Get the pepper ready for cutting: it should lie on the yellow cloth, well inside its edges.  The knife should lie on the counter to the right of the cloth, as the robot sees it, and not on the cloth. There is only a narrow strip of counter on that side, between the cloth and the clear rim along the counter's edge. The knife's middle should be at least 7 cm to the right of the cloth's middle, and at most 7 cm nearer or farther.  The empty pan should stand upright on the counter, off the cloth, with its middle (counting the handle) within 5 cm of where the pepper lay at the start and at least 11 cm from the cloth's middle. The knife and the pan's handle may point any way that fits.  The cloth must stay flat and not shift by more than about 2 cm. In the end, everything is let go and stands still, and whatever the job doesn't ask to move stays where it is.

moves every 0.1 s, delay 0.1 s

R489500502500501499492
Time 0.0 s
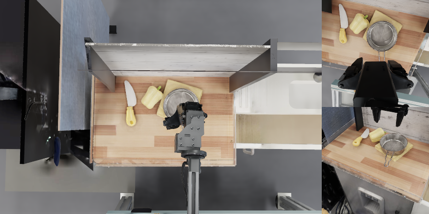C587 R512733257492600499402492483052

R476500503500502500492
R465500503500502499495
R457501503501502499500
R456502502501501499500
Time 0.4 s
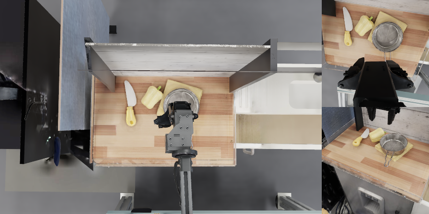C587 R505733257493600499401493489045

R457507501500501498500
R458511502500501498500
R458514501500501499500
R465522501500501499500
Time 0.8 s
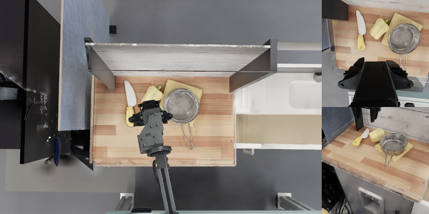C587 R491736258496600499400496493045

R470529500500501498500
R476531499500502498500
R483522498
R489519497499501499500
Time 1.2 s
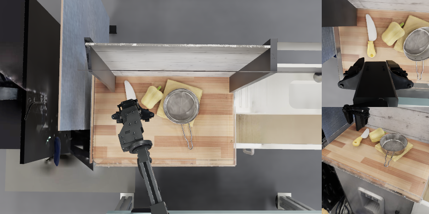C587 R482744260498600501400498496045

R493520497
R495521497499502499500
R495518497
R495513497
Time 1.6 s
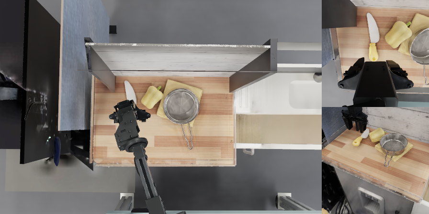C587 R480750260499600501400499498045

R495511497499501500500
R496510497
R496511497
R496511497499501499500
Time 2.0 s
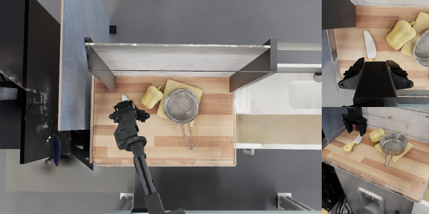C587 R480754260499600501400499499045

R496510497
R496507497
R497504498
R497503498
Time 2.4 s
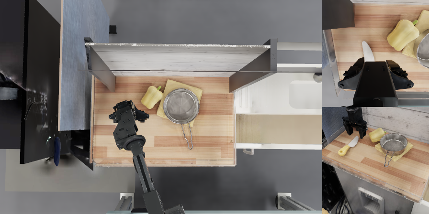C587 R479756260500600501400500500045

R497502498
R497502498
R497502498
R497502498
R497502498
R497502498
R497502498
R497502498
R497502498
R497502498
R493500487
R491499478
R490498475
R491493487
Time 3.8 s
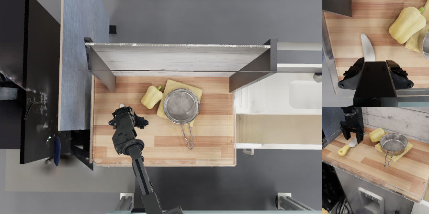C587 R479758254501600498400501501044

R492495489
R493497488
R493498487
R493497490
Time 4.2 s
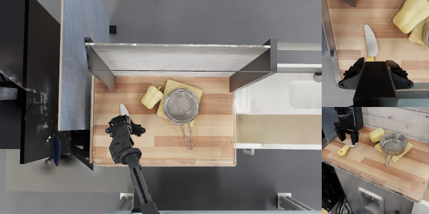C587 R477757250501600498400501500044

R494498491
R495498491
R495498491501499501500
R494497491
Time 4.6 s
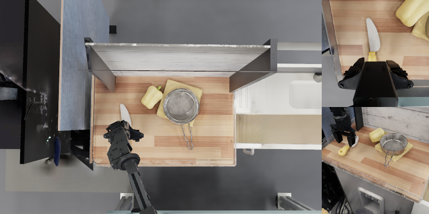C587 R476757247501600498400501500044

R495498494
R496498497
R497498498
R497498498
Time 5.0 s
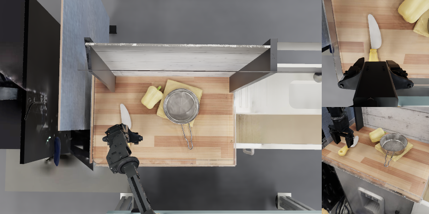C587 R475757245501600499400501499044

R497498498
R497498499
R497498499
R497499498
R497499498
R497498499
R497498499
R497499498
R497499498
R497498499
R497510499
R497522498501499500500
R498522497
R499522495
R498515496
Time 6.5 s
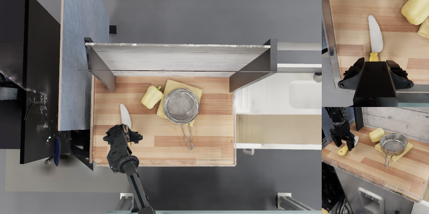C587 R475762246500600501400500499044

R498510497
R498507497499499500460
R497504497499499500460
R497502497499500501471
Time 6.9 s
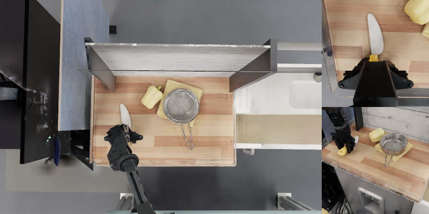C587 R475765246501600501400501499027

R497502497499500501477
R497502497500500500477
R498502497500500500477
R497493499
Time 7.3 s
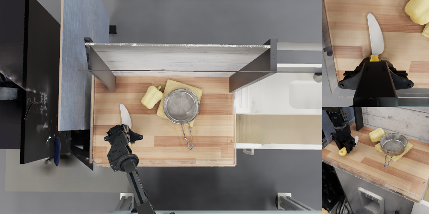C587 R475765246501600501400501498024

R496485501
R496477501
R497473500
R496480502
R496490502
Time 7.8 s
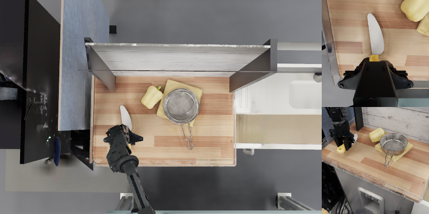C587 R475760245502600498400502498024

R497496500
R497496500
R497496500
R497497500
R497497500
R496496500
R496496500
R497496500
R497497500
R497497500
R496496500
R503486502
R510476503
R520475506
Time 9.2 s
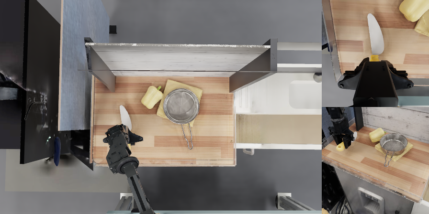C587 R476758244502600497400502497024

R530479509
R536483508
R538488508501503501490
R539494507
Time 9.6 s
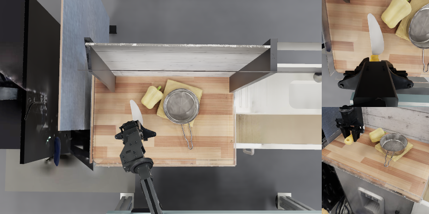C587 R486750248501600500400501494024

R541498505499503500490
R527498503500504501490
R526498503500504501490
R531498504
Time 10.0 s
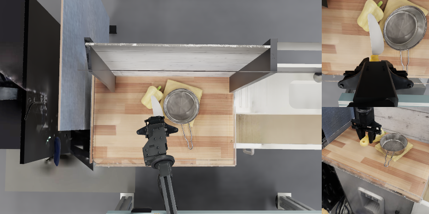C587 R498749250501600500400501495024

R539498506
R527498504500503501490
R527499503500503501490
R531500504
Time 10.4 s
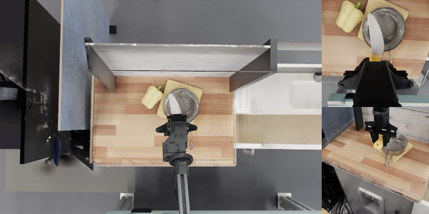C587 R509749251501600500400501496024

R539500506500503501490
R527500504500504500490
R526504504500504500490
R530506505
